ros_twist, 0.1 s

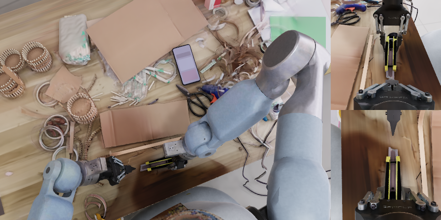R 274 -90 17, 9 33 -94, 97 -25 0, 36. L 300 23 51, -15 -61 -78, -97 24 0, 0. Camera 106 4 1322, 25 -13 -96, -47 -88 0

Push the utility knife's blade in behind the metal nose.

right_twist: {linear: {x: 0.026, y: 0.019, z: 0.067}, angular: {x: 0.03, y: 0.02, z: -0.53}}
right_gripper: {position: 0.000}
left_twist: {linear: {x: 0.009, y: 0.079, z: 0.067}, angular: {x: -0.08, y: 0.04, z: 0.30}}
left_gripper: {position: 0.000}
